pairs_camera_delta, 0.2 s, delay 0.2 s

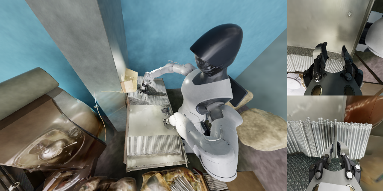R -50 -31 1104, -46 77 45, -85 -24 -46, 12. L 227 255 869, -10 32 94, 97 -18 16, 43. Camera 1009, -1 -64 -77

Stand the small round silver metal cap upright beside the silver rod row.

R: position x=-1 y=-1 z=+0 rotation rx=+0.1 ry=+0.0 rz=+0.1 grip=-2 | L: position x=+24 y=-22 z=+45 rotation rx=+0.1 ry=+0.7 rz=+0.1 grip=-1
